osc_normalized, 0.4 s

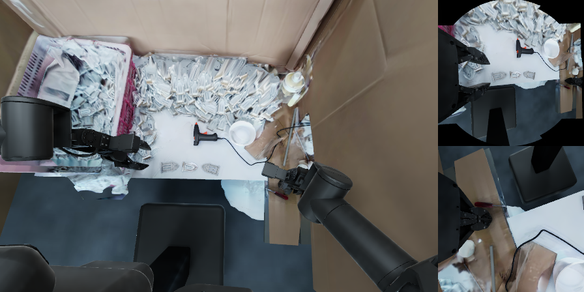R 268 -498 15, -1 0 -100, 95 -30 -1, 0. L 320 39 132, 1 -37 -93, -100 -2 -1, 56. Camera 200 -234 802, 26 1 -97, 6 -100 0

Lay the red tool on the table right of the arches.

[-0.107, 0.004, 0.189, -0.004, -0.006, -0.075, 0.42, 0.000, 0.000, 0.000, 0.000, 0.000, 0.000, -0.06]
